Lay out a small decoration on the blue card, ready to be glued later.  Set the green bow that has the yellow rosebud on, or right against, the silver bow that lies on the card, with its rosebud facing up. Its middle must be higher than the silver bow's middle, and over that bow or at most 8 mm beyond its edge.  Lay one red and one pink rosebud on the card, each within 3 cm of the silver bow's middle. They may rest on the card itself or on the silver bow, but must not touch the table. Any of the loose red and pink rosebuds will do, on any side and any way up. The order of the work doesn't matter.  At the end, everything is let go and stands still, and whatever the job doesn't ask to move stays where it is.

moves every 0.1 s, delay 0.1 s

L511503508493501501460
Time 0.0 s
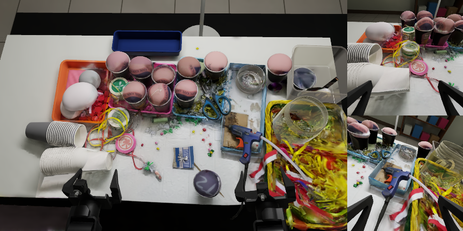C568 R551699291503532595596471507099e568698171 L438703292504535593600497497099e424701174

R498501499 L519507516485502502460
R498501499 L529501527485503501460
R498501499 L532503528484502500465
L532508525482503500481
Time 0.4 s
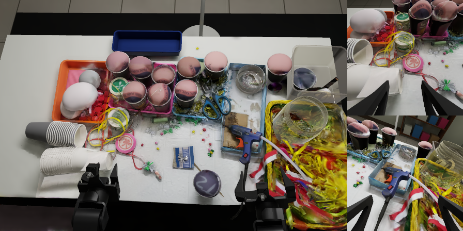C568 R551699291503532595596471507099e568698171 L446705298505557582600500494034e427701186

L532510524482503501494
L518505517490501501500
L521506516489502500500e503493532
L524513516482502501500e504489541
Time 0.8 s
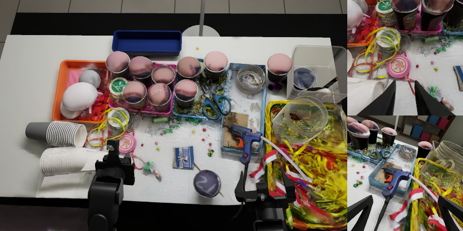C568 R551699291503532595596471507099e568698171 L455708304505573568600500492028e433699203

L530509526482504502500
L530505529483503501500
L534511523481503501500
L530513519482503501500
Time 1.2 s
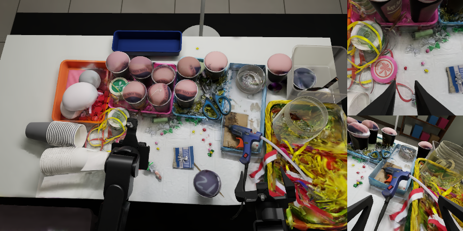C568 R551699291503532595596471507099e568698171 L467710313506588546599501486028e436693219

L519510514488502501500e503481533
L512514509489501501500e497484526
L505519505489502503500
L499519505489500502500
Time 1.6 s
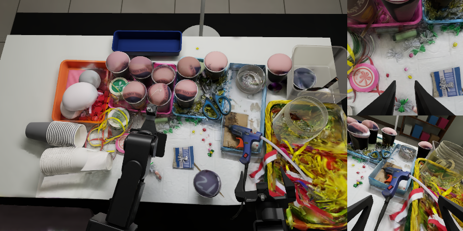C568 R551699291503532595596471507099e568698171 L474714317506595532598500482028e440687231

L501515504491500502500
L502510502495500501500
L503508500496500500500e493492509
L505509499496501499500e492492509
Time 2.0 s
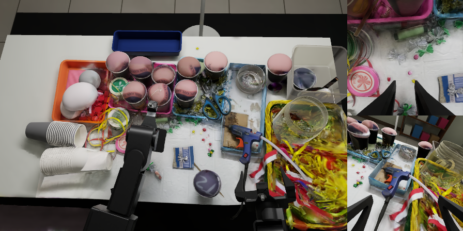C568 R551699291503532595596471507099e568698171 L476718317507597524598497482028e440684235

L494508502496501503500
L488509502496499502500
L490509502497498501500
L493508501
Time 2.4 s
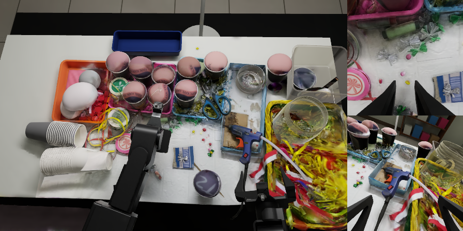C568 R551699291503532595596471507099e568698171 L476721317504598520598500480028e439682237

L494505501e491496504
L495502501e491496504
L489500503501500503500
L491500503
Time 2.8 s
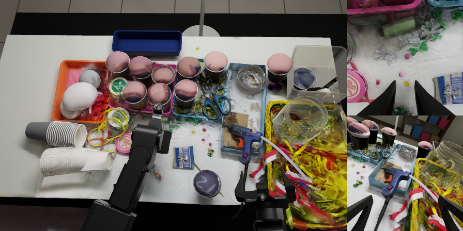C568 R551699291503532595596471507099e568698171 L476722317505598519598499481028e438681238

L493500502
L494500502
L495500502
L496500502
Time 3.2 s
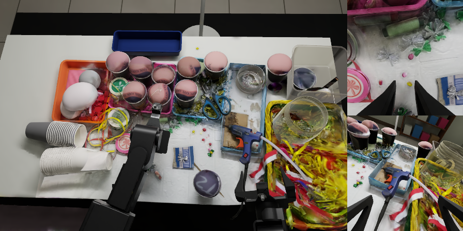C568 R551699291503532595596471507099e568698171 L475722318504598520598499481028e437681238

hold
hold
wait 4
L501506501
L502512502
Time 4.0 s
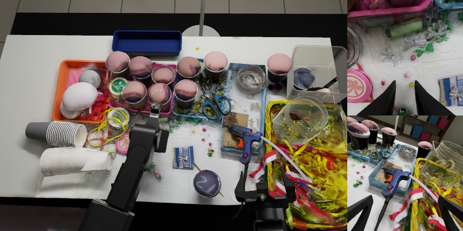C568 R551699291503532595596471507099e568698171 L474723319504598520598500481028e437681238

L503513500
L504511498
L506506499e498496504
L507505499e497495505
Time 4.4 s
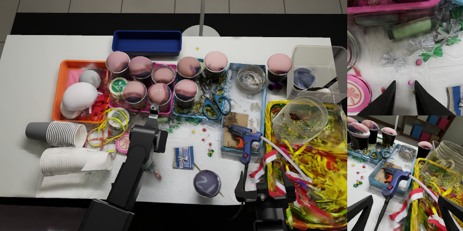C568 R551699291503532595596471507099e568698171 L475727318505598519598498482028e437680239

L500503501
L498503500
L500502499
hold
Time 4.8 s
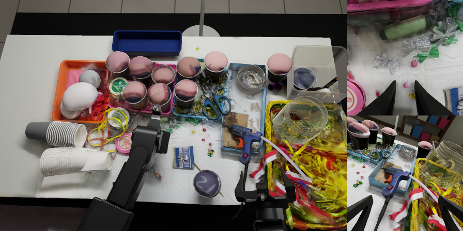C568 R551699291503532595596471507099e568698171 L475728319504598520598500481028e436679240

L501501499499500500495
L501501499499500500495
L501500500500500500490
L501500500500500500490
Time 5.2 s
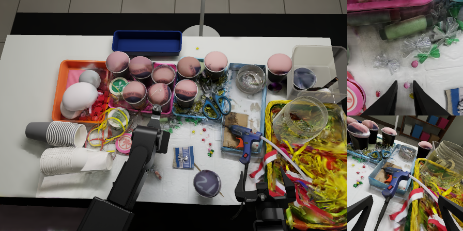C568 R551699291503532595596471507099e568698171 L475728319504598519598500481019e436679240

L501500499500500500491
L501500499500500500493
L501500499500500500495
L501500500500500500495
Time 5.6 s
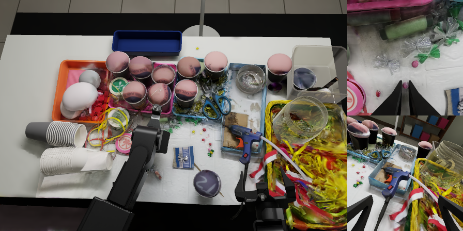C568 R551699291503532595596471507099e568698171 L475728319504598519598500482009e436679240

L501500500500500500495
L501500500500500500495
L502491500500502500505
L502482499499503500500
L508472500500510500500
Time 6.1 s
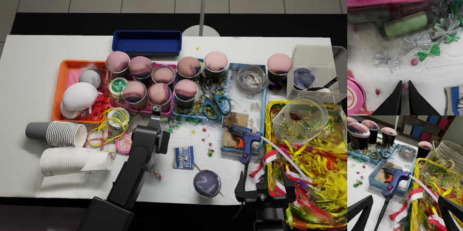C568 R551699291503532595596471507099e568698171 L475727317503599516598500480009e435678241

L512465502501517500500e486487512
L521472501501518501500e491485514
L525483499502518503500
L535494491499518500500
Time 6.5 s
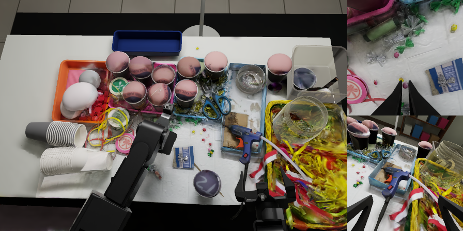C568 R551699291503532595596471507099e568698171 L482719316505599514590501456009e434675244

L536497490498517500500
L531496493499512500500e509489511
L524497496499509500500e505487513
L515500498500510502500
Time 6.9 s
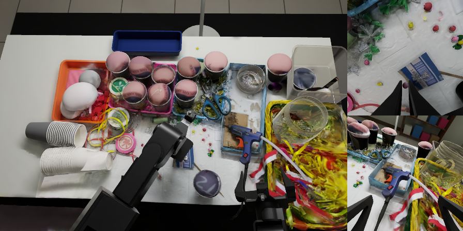C568 R551699291503532595596471507099e568698171 L494718311507599510580500440009e437673247

L513503497498508501500
L513503496498506500500
L513499498499504499500
L511500499500503499500e501489509
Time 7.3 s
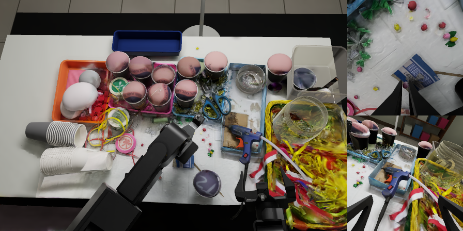C568 R551699291503532595596471507099e568698171 L496720310506600508574500433009e438670249

L507503501500503500500e498487511
L497505504501504503500
L492508503499502501500
L492509501
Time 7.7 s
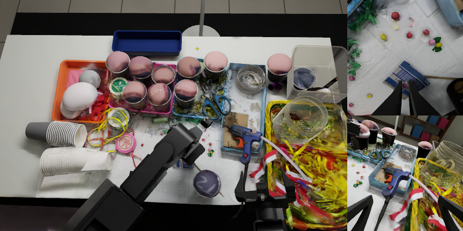C568 R551699291503532595596471507099e568698171 L500721309508599507570500429009e439667251

L494507502
L495504502e496493505
L496502501e496493505
L492499504
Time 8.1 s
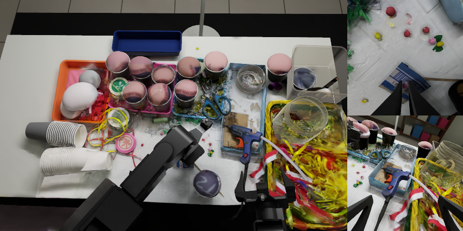C568 R551699291503532595596471507099e568698171 L500723309508599506570499428009e439667252

L494498504
L495499503
L496499503
L496499503
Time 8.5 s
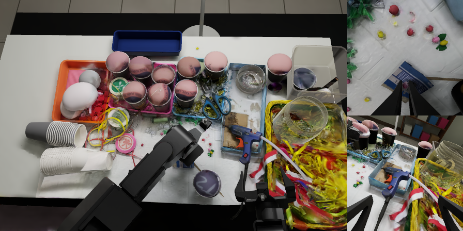C568 R551699291503532595596471507099e568698171 L499723309508600506570499429009e438666252

L498499502
hold
hold
hold
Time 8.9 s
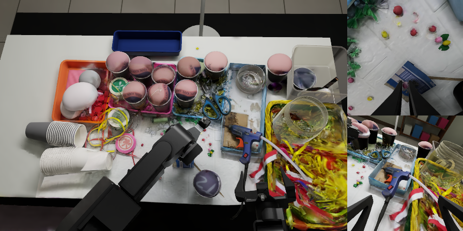C568 R551699291503532595596471507099e568698171 L499723310507599507570500429009e438665253

L500505499
L500509499
L500509499
L501507498
L503504497
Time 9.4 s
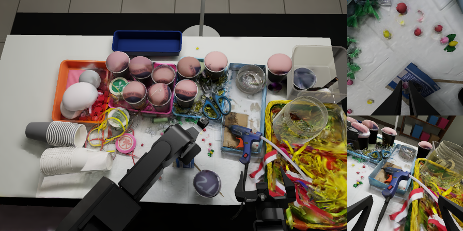C568 R551699291503532595596471507099e568698171 L498725311507599507571500430009e438665253

L505502497e501496503
L505502497500500500514e502496503
L500500501501501502510
L499498502500500501505
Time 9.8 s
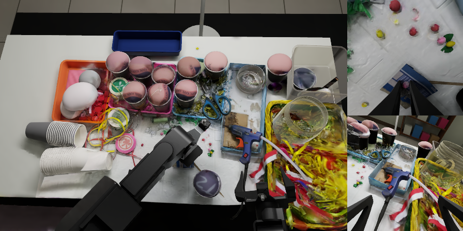C568 R551699291503532595596471507099e568698171 L499726309507600506570499429019e438665253

hold
hold
hold
R490498508493499500460 L501498499500500499510
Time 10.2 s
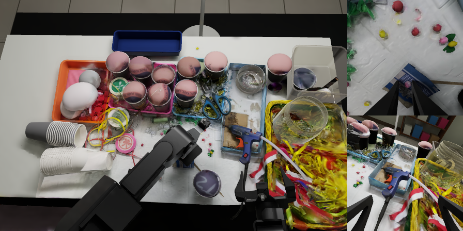C568 R551699291503532595596471507099e567698174 L499726310507600506571500429019e438664254

R480496516486498500460 L501495499500500499510
R470484527488496500460 L501490499500500500506
R465484528487496501460 L502485499
R465497525484496501473 L499473499
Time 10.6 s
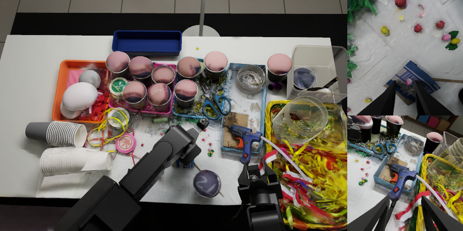C568 R544697297501554584595473516031e565698186 L497724309505600505571500430028e436663254

R467504525484497501490 L494463498502501498500e476488506
R479504517490498501500 L495472501503501497500e479486507
R482506513492498501500 L483482498504504501500
R484511511490498500500 L479491486
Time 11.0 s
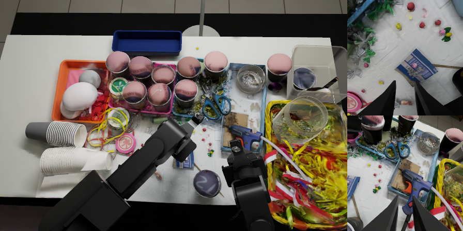C568 R536697305500566575595477521020e560697201 L493713311506600507572501430028e428660255

R477515513488497501500 L470493483
R481506512492498501500 L478498486e469494495
R484507512492498501500 L482495486e470489497
R483514510489498500500 L476490486501503501500
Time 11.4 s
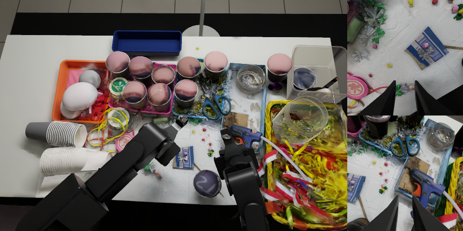C568 R531701308497576565594481526020e556695209 L481713306506600506572500431028e416659253

R479514514488498500500 L471486487
R482508511492498501500 L480491489e472486496
R483510510492498501500 L483492487e473482497
R484515509489498500500 L476490486501504501500
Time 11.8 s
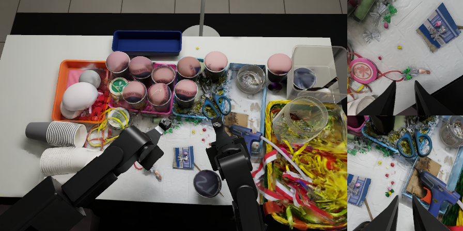C568 R526705312496584554594485530020e553692217 L471710303506600505572499431028e404655251

R478514513488497500500e493485529 L469488486
R482508511492497500500e497487523 L479493488
R487510510492498499500 L482493487e476480494
R486515508489499500500 L480491484500502498500e472475493
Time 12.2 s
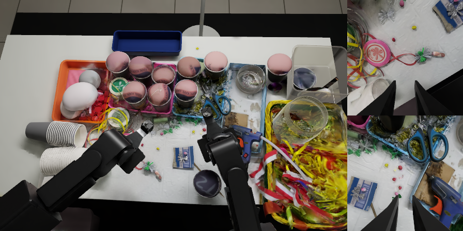C568 R521709317495590543593489534020e551687226 L461707300509599505572497431028e393649248

R480516511487498500500 L464488486502503502500
R483509509491498500500 L476492489
R490511505492498500500e501486517 L485494487
R494516501492498500500e505488514 L488494486499502498500e484482493
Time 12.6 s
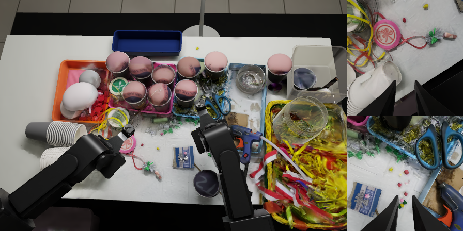C568 R513713320491595531593497537020e548682233 L448704297506600507571501430028e384641244

R501516502493499497500 L482493487e481477492
R506512503494501498500 L478493491
R505510502495500499500 L490495490
R502508502496500500500 L496498489499503499500
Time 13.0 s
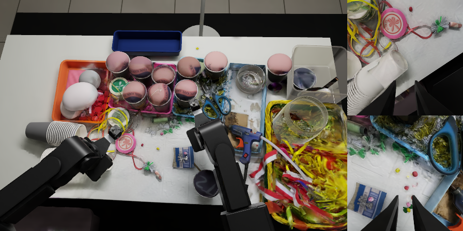C568 R513718320493597524592497539020e548680236 L440701295506600508572501431028e379636242

R502505502 L499499491e495488500
R500505501497500500500e507492508 L498499492e496485501
R500505501e508491509 L496497493
R507506503498499497500 L496497492
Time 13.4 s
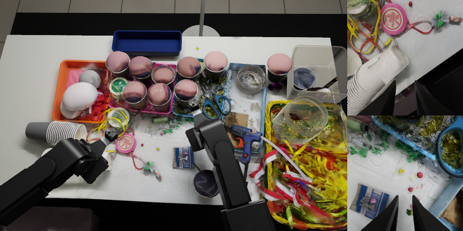C568 R511720320491597521592500540020e549678238 L437700295507599508572501430028e377632241

R508508501497500498500 L497499491
R506508501 L500500492
R504506501 L503500493e500490503
R504504501 L505500493e500490504
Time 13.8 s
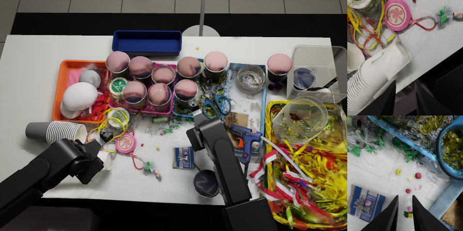C568 R513722320492598518592500540020e550676239 L436700294508599507572499431028e375631240

R503502501e505495504 L502498495
R503501501e505495504 L503500494
R507500503 L503501494
R507500503 L503501495
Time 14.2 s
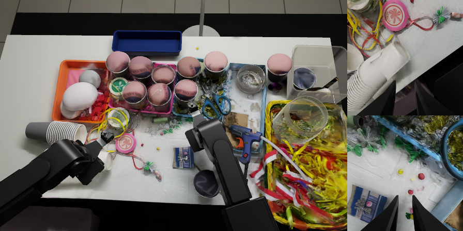C568 R512723320492598518591500540020e550676240 L436699293507599507571500430028e376629241

R506500503 L502501497
R505500502 L501501498
R503500501 L500501498
hold
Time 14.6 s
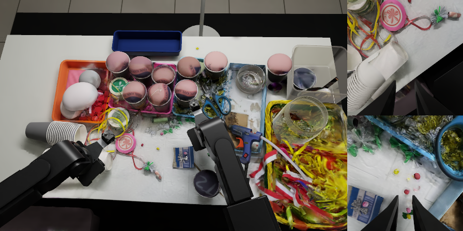C568 R514722321493598518592500540020e551675240 L437699293507600507571500429028e375629241

hold
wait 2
R500505501
R501510502
R501512500
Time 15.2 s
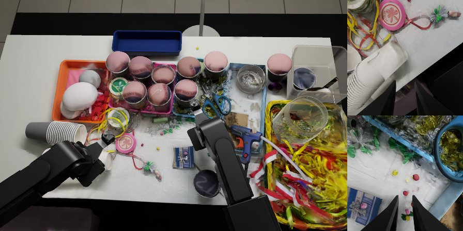C568 R514724321493598519592499539020e551675240 L437700292507600507571500429028e375629241

R499511498
R498508498
R497506498
R496505498e502496503
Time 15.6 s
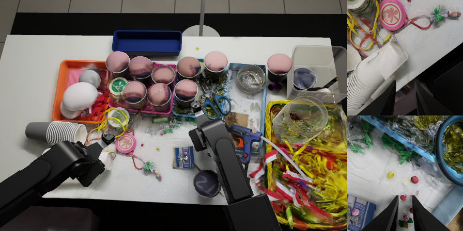C568 R515727321493598518592499539020e551675241 L437700292507600507571500429028e375629241

R496504498e503496504
R502502500
R503500501
R501500500499500500495
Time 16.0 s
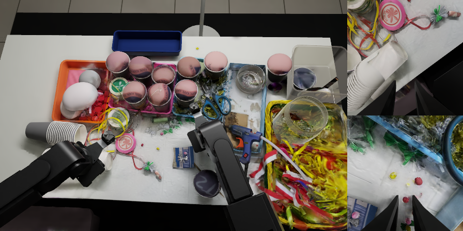C568 R514728321493598518592499540020e552674241 L437700292507600507571500429028e375629241

R499500500500500500495
R499499501500500501491
R498500499500500501492
R499500500500500500494
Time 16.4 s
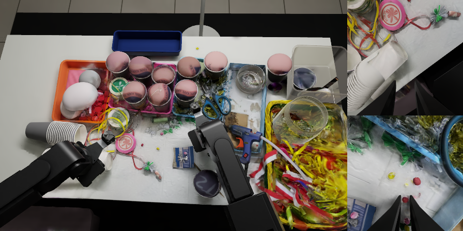C568 R514728321493598518592500540009e552674241 L437700292507600507571500429028e375629241

R499500500500500500495
R499500500500500500495
R499500500500500500495
R499490500500499500505
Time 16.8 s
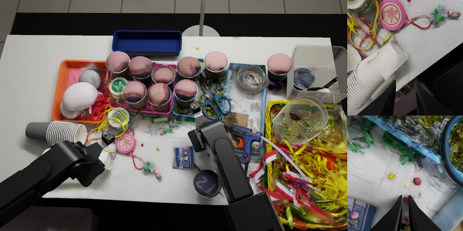C568 R514728321493598518592500540009e552674241 L437700292507600507571500429028e375629241

R499481499
R489472491500497500500
R479469481499494500500
R471478477500493501500
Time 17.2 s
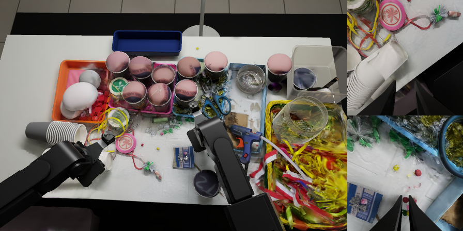C568 R512719318495599514591499542009e552674241 L437700292507600507571500429028e375629241

R468495470499494500500
R469503467498494500500e498509491
R472500477500494501500e500503497
R482497484501495499500
